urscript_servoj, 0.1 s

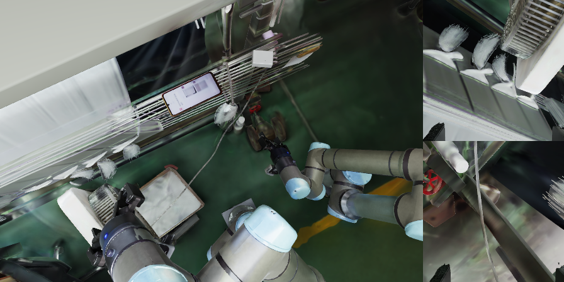R joints 136 -93 151 -183 -133 85, 299 -11 537, 78 -16 -60, 54 67 52, 87. L joints 110 -110 60 -78 -81 -12, 269 536 1096, 50 35 -79, -58 81 -1, 88. Camera 211 318 1667, 16 -8 -98, -45 -89 0
servoj([2.3668, -1.6310, 2.6308, -3.1912, -2.3127, 1.4770]) # right
rq_move(1) # right
servoj([1.9204, -1.9187, 1.0502, -1.3599, -1.4139, -0.2081]) # left
rq_move(0) # left

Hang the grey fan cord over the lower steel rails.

servoj([2.1973, -1.4116, 2.5787, -3.3928, -2.1530, 1.3053]) # right
rq_move(0) # right
